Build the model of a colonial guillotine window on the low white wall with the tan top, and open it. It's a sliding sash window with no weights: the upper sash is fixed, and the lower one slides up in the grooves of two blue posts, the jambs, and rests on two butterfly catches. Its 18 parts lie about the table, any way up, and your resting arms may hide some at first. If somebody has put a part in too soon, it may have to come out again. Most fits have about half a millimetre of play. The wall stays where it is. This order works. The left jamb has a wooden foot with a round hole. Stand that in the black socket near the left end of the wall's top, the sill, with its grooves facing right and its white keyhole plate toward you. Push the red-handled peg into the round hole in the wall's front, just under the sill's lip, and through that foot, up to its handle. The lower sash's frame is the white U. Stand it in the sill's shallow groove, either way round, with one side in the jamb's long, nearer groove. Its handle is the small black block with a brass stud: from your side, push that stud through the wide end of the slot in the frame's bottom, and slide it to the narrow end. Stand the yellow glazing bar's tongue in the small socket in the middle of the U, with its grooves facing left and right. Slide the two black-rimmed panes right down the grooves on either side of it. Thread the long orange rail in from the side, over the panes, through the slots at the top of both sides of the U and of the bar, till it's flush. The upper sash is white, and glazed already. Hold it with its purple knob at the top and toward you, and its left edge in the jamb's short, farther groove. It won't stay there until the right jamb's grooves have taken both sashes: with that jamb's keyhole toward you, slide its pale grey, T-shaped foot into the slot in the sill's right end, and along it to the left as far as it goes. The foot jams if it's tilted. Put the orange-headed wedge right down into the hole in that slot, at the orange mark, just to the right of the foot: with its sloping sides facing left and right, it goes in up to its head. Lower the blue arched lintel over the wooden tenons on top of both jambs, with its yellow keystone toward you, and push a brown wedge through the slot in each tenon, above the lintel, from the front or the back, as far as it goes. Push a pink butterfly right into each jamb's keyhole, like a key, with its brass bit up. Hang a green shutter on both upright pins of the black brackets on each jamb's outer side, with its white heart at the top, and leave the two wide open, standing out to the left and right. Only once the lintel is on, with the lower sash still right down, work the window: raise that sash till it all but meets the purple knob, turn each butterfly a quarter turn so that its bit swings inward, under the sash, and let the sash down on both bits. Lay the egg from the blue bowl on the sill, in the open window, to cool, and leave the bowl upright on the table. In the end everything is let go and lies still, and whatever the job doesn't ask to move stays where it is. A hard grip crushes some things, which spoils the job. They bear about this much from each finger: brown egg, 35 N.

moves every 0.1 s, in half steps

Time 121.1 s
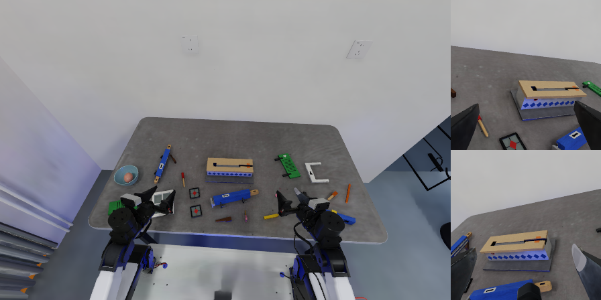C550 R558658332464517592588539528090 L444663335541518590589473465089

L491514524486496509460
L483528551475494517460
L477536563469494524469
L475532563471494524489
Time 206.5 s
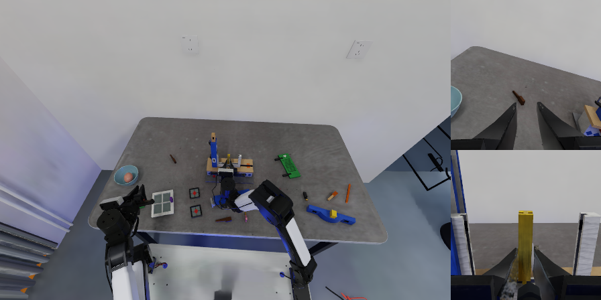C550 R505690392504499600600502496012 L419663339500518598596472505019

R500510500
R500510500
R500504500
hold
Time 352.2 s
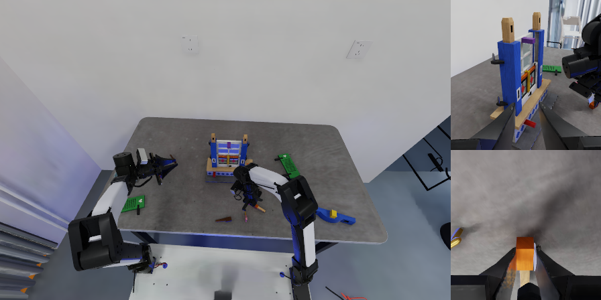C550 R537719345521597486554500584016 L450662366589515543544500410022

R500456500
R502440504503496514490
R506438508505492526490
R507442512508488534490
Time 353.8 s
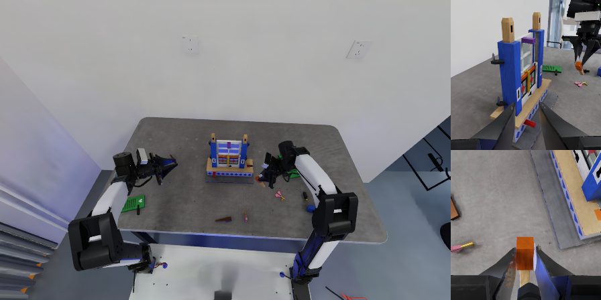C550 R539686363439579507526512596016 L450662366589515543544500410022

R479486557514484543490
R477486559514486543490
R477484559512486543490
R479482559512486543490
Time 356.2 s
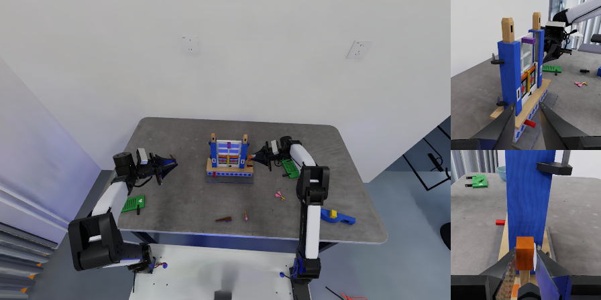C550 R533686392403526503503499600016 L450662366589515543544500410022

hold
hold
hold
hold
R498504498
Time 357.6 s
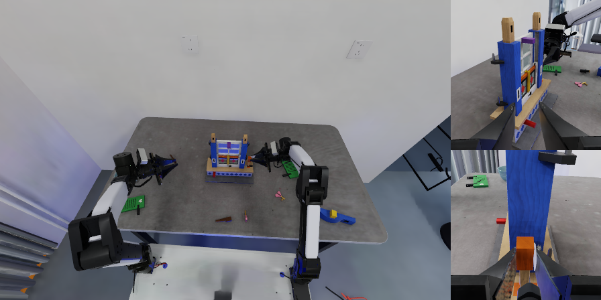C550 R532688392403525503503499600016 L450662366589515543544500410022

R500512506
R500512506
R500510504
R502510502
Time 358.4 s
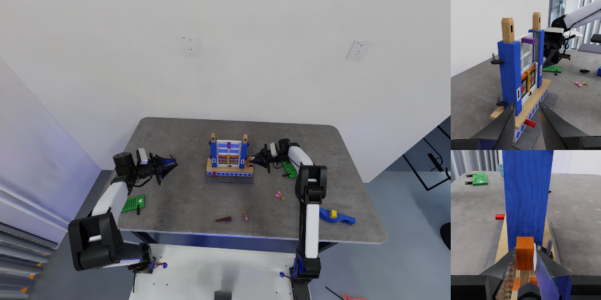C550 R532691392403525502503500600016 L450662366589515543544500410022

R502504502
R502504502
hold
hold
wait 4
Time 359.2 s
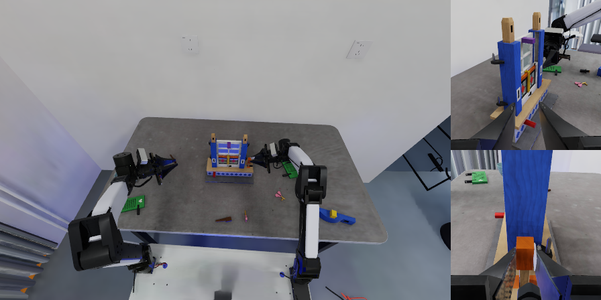C550 R532691392403526503503500600016 L450662366589515543544500410022

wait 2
R500510500
R500518500
R500524500
R500526500
R500526500
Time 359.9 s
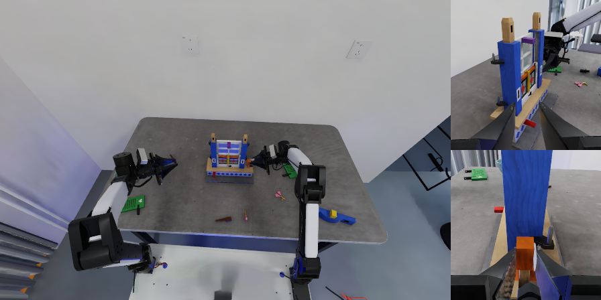C550 R532696392403526503503500600016 L450662366589515543544500410022

R500522500
R500516500
R500514500
R500514500
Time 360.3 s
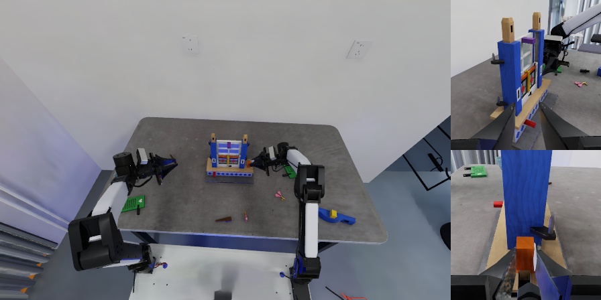C550 R532698392403526503503500600016 L450662366589515543544500410022

R500516500
R500516500
R500516500
R500516500
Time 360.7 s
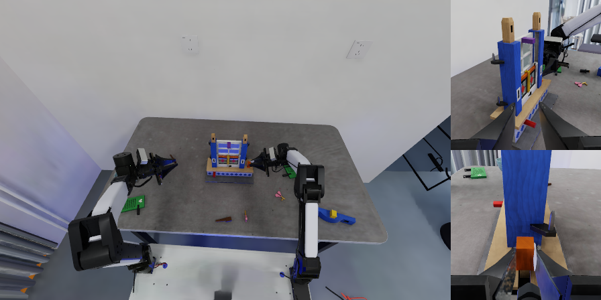C550 R532699392403524503503500600016 L450662366589515543544500410022

R498516500
R498516500
R498516500
R498516500
R498516500
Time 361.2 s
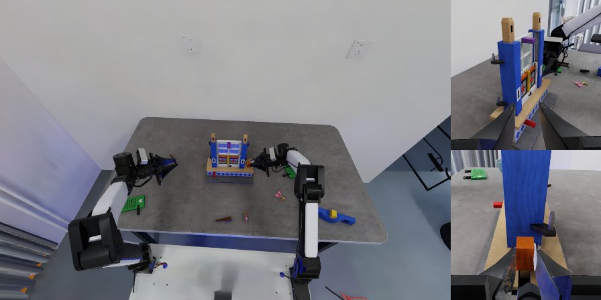C550 R532699392403524503503500600016 L450662366589515543544500410022

R498514500
R498514500
R498514500
R498514500
R498514500
R498514500
R498514500
R498514500
R498514500
R498514500
R498514500500500494514
R498514500500500494508
R500512498
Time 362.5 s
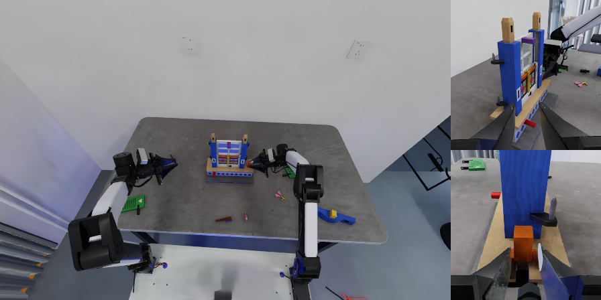C550 R532702393404528503503499600024 L450662366589515543544500410022

R500490496
R502490498
R502492498
R520486497
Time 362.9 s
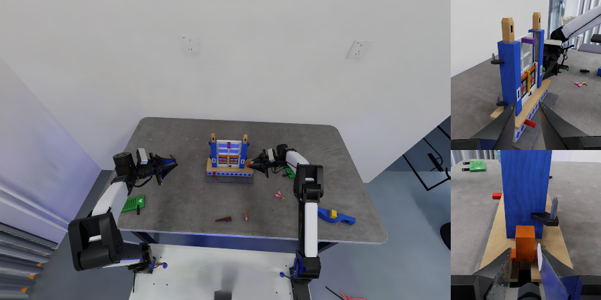C550 R532702392404527502503501600024 L450662366589515543544500410022

R540482496500502502500
R557488481492514496515
R564498465483526491515
R539494482492520492509
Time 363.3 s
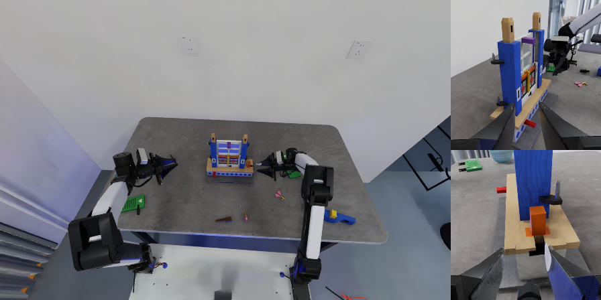C550 R543701388405531510513507599038 L450662366589515543544500410022

R535490486493520490500
R544498470485526489500
R560498463481534487500
R562496467483534485500
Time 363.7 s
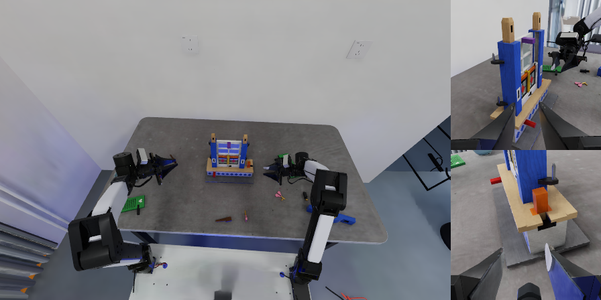C550 R552700381411539522530516594038 L450662366589515543544500410022

R560498467483534485500
R558498465483534485500
R560498465483534487500
R560496465483534487500
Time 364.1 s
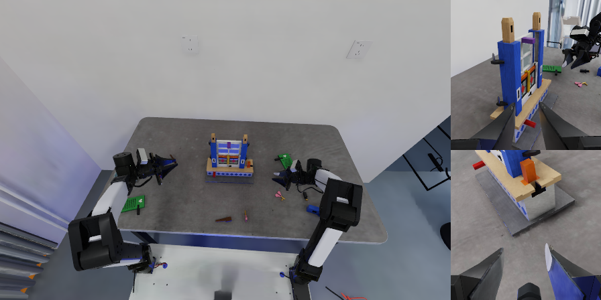C550 R561700373420549534549522584038 L450662366589515543544500410022

R562496463481534485500
R562498463481534485500
R560500459481534485500
R560500459481534487500
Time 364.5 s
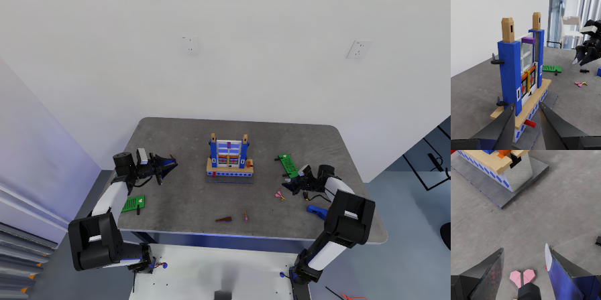C550 R575700364435562544570526566038 L450662366589515543544500410022

R562498459481534487500
R562498459481534487500
R560498457479534485500
R560498457479534485500
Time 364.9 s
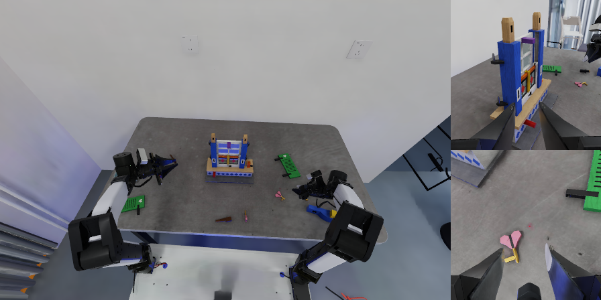C550 R586700356452574548585527545038 L450662366589515543544500410022

R562498457481534485500
R562498455481534487500
R562498455481534487500
R562498455479534485500
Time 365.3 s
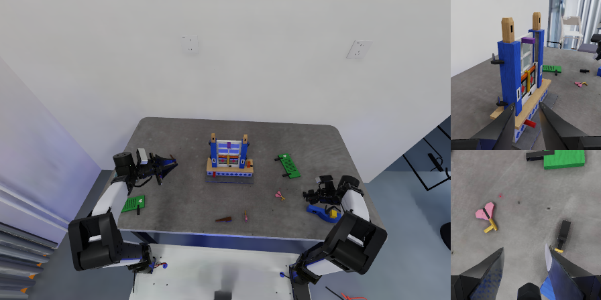C550 R597700348467582547594524525038 L450662366589515543544500410022

R560496455481534485500
R562494455481534485500
R564494457481534485500
R564494457481534485500
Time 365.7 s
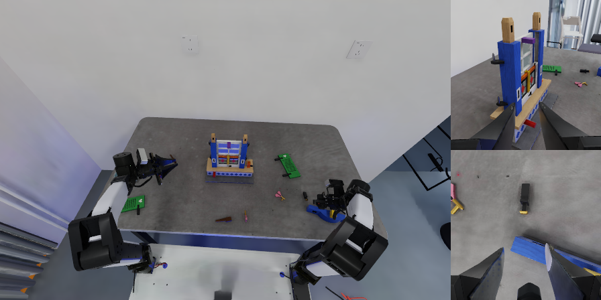C550 R609700338486591539599516498038 L450662366589515543544500410022

R541494474489522489500
R535492476491520490500
R539492476491520490500
R543492474489522489500
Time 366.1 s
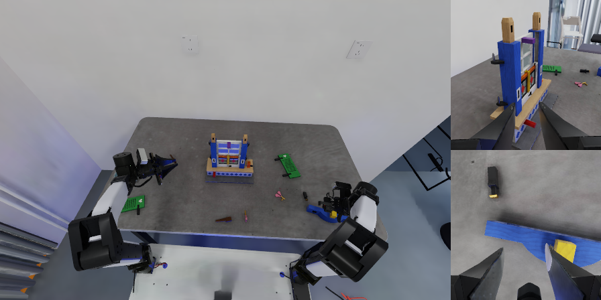C550 R616700332496594533598510484038 L450662366589515543544500410022

R525492485494514492500
R521494489496512492500
R521492489496510492500
R523492489496510492500
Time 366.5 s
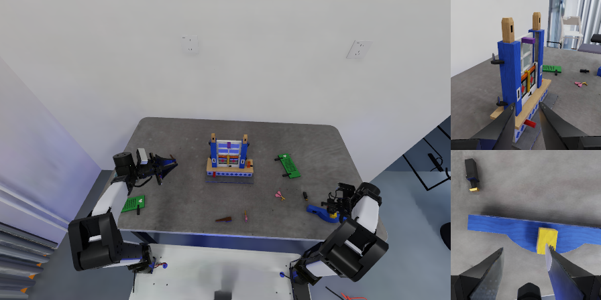C550 R620699329501596528597505477038 L450662366589515543544500410022

R522492491498510494500
R518492491498510494500
R518494493498508494500
R518494493498508494500
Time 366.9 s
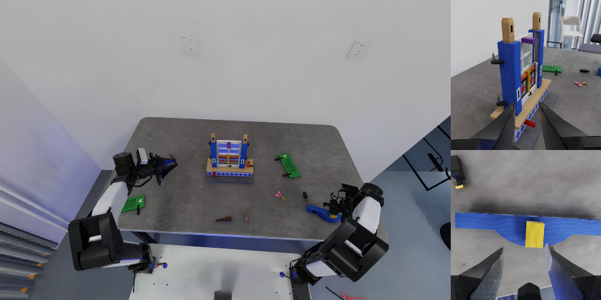C550 R622699327505597525596503472038 L450662366589515543544500410022

R518492493498508494500
R512494497500504496500
R508494502
R504494502
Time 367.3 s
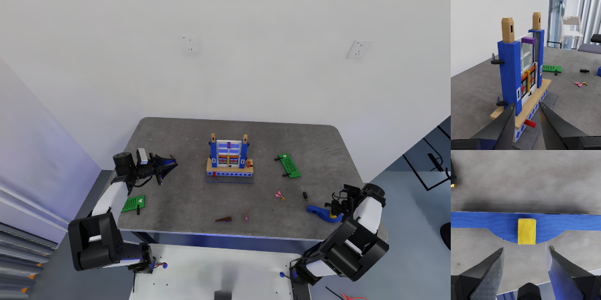C550 R624699326507597524595501469038 L450662366589515543544500410022

R504494504
R504494504
R504494504
R504494504
R504496502
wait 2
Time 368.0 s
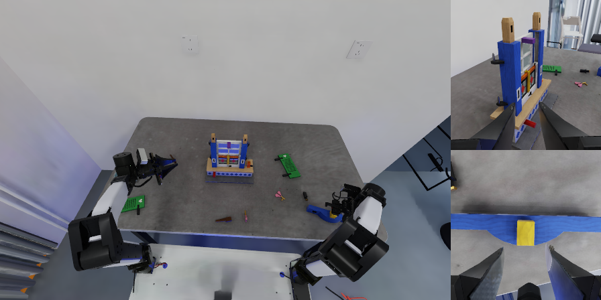C550 R624698326507597524595501469038 L450662366589515543544500410022

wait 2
R502514506
R505528510
R505538510
R505536510
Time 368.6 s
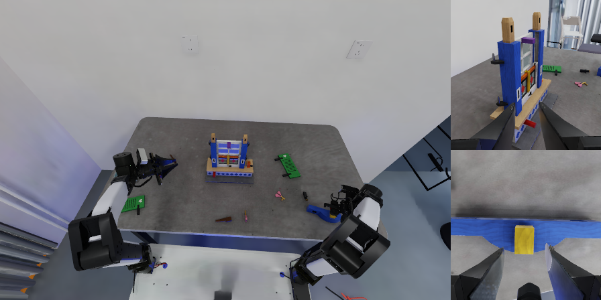C550 R625703328507597525595501469038 L450662366589515543544500410022

R504526508
R502522506
R500520506
R500520504
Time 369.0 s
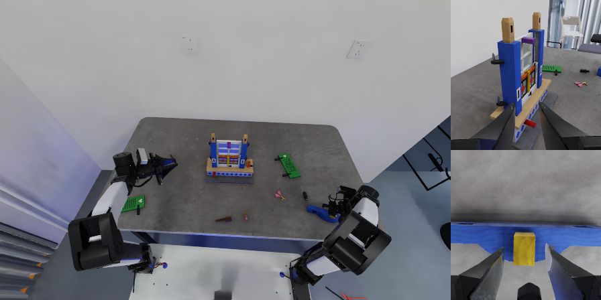C550 R625707329508596525595501469038 L450662366589515543544500410022

R502518504
R502514502
R500514502
R500516502
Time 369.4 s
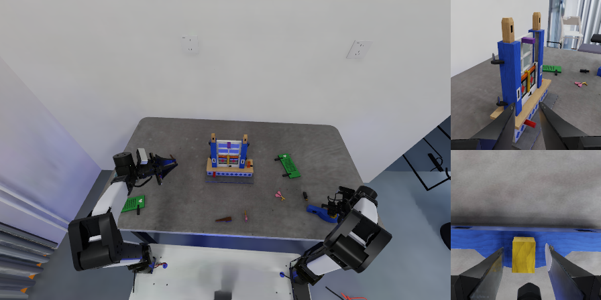C550 R626709330508596525595501469038 L450662366589515543544500410022

R500518502
R500512500
R500506500
R500504498498502500462
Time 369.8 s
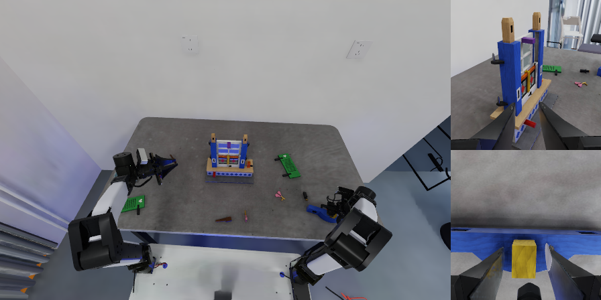C550 R626710330508596525595501469031 L450662366589515543544500410022

R500504498498502500462
R500504498498502500477
R500504498498502500482
R498504498500502500481
R498502500500500500481
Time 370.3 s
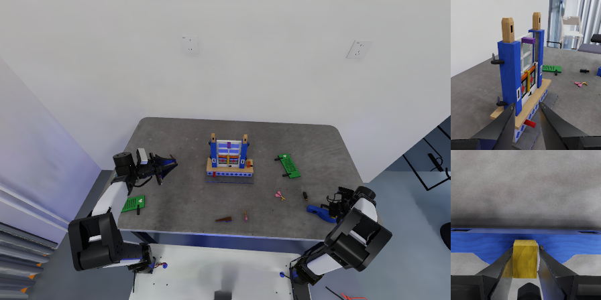C550 R626710330508596525595501469020 L450662366589515543544500410022

hold
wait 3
R500480500
R498458500
R497450512498486494490
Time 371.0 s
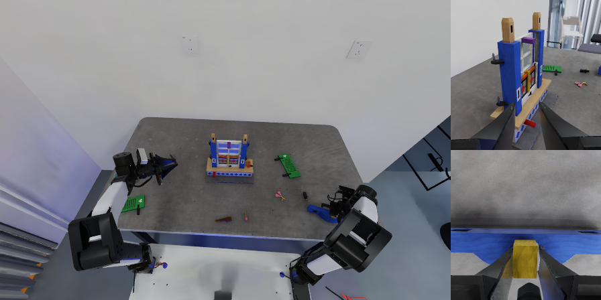C550 R625707330508597524595500469020 L450662366589515543544500410022

R497454528499474486490
R494464534499464482490
R494466536499462478490
R494466538499460478490
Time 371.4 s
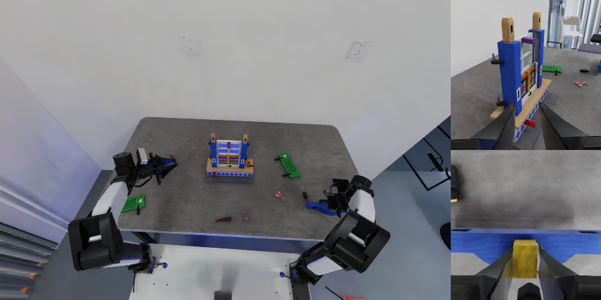C550 R623702337512596524599490489020 L450662366589515543544500410022

R494466540499460478490
R492466540499460478490
R488468541499460478490
R488468541499460476490
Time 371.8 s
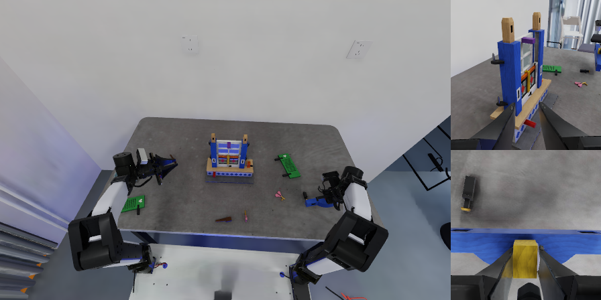C550 R620697344518595527596478514020 L450662366589515543544500410022

R488466541499460476490
R486464543499462476490
R484462543501462476490
R480462543501462476490
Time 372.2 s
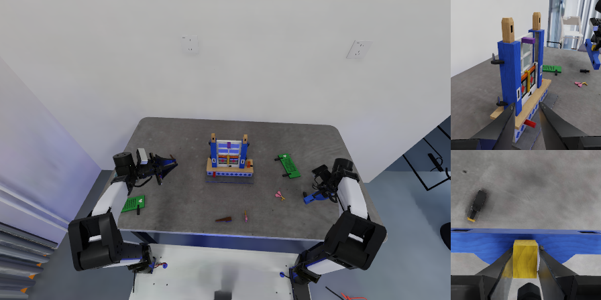C550 R616693352523593530586466537020 L450662366589515543544500410022

R480462543501462476490
R478458543501462476490
R478458541501462474490
R474458541501462474490
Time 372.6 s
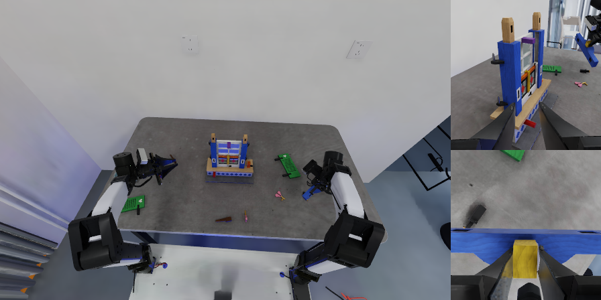C550 R610687360528589535569456557020 L450662366589515543544500410022

R472458542501462474490
R470454542503462474490
R468454540503462474490
R466452538503464474490
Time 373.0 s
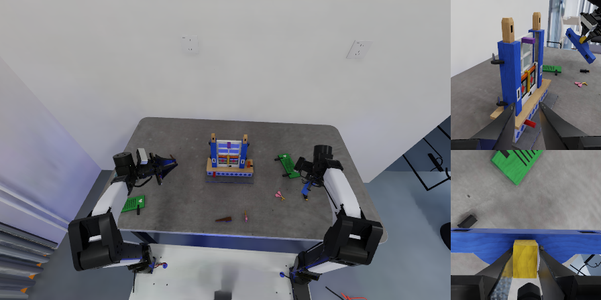C550 R603681367531585542546448572020 L450662366589515543544500410022

R464450538503464474490
R462450536503464472490
R460450534503464472490
R458448532505466472490
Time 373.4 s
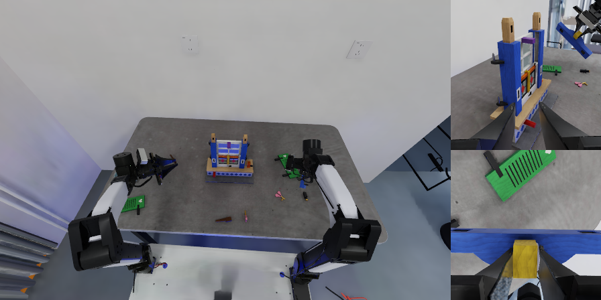C550 R594674373533580550519443580020 L450662366589515543544500410022

R456448532505466472490
R453446529505466472490
R451444527507466472490
R449442525507466472490
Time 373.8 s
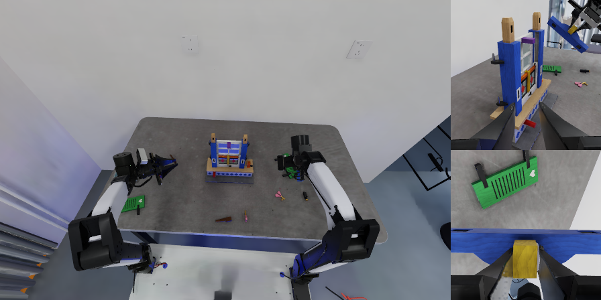C550 R584668377533575557495441581020 L450662366589515543544500410022

R449440523506468470490
R447440521508468470490
R445442517508468470490
R443438513508468470490
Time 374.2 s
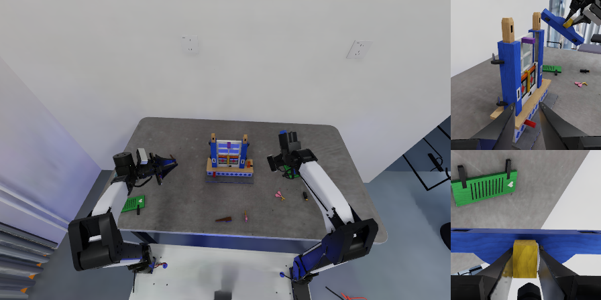C550 R571659381531567567464443574020 L450662366589515543544500410022

R443434511508470470490
R440434507510470469490
R440436503510470469490
R438434499510470469490
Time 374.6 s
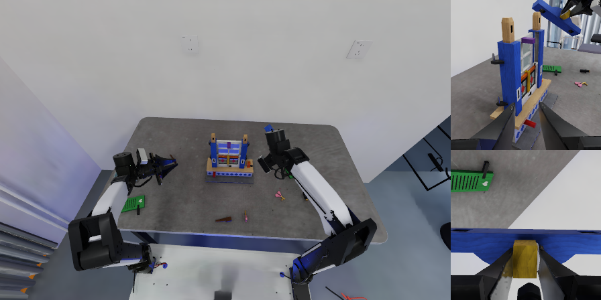C550 R559651382528561574443448563020 L450662366589515543544500410022

R440430497512472469490
R438432493512474467490
R437432489512474467490
R439438491512474469490
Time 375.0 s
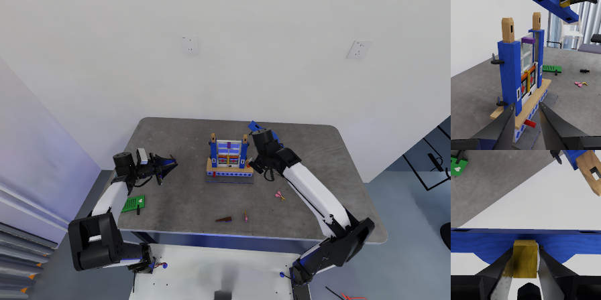C550 R543640380521551583420459545020 L450662366589515543544500410022

R442442495514476471490
R464458500511484479490
R458470510511486479490
R449474521513484475490
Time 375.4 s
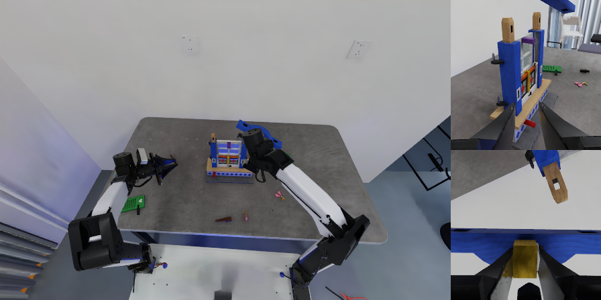C550 R532636380516545588410470532020 L450662366589515543544500410022

R453478519513484479490
R453478517513486479490
R445480521515486477490
R447486519513486479490
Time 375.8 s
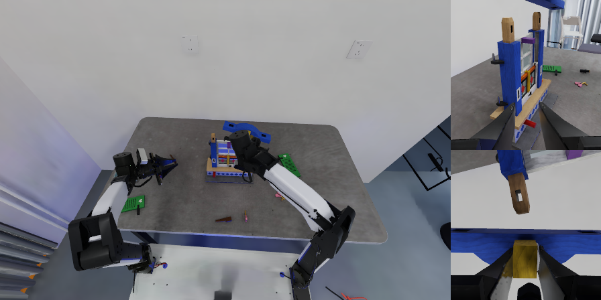C550 R520637383511538592404482519020 L450662366589515543544500410022

R453484515513486481490
R457480512515488483490
R456486510513490483490
R468488510511492485490
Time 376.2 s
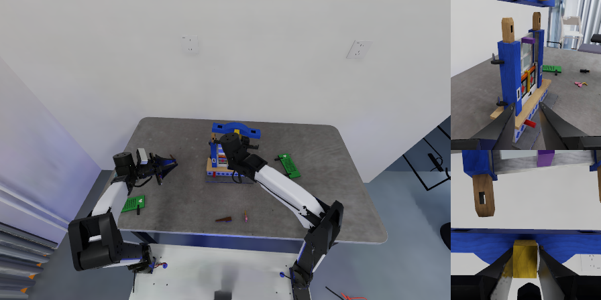C550 R511637385506533594401490510020 L450662366589515543544500410022

R480490507509496487490
R486492505510498491490
R488496503508500494490
R492494504506500494490
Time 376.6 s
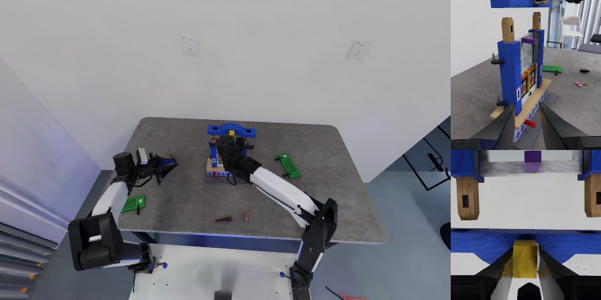C550 R506639385504530595400497505020 L450662366589515543544500410022

R494492504506500496490
R496492504508500496490
R494494504508500496490
R494492504506500496490
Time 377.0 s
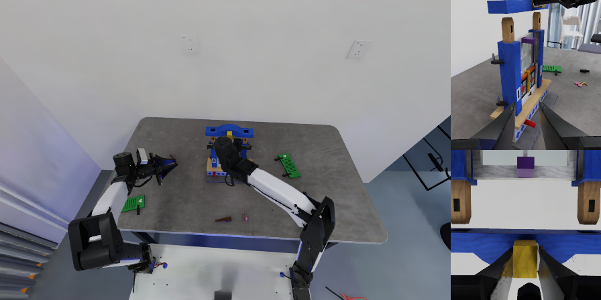C550 R504641386503528596400499503020 L450662366589515543544500410022

R500488504
R506486502
R506484502
R506484504
R508482504
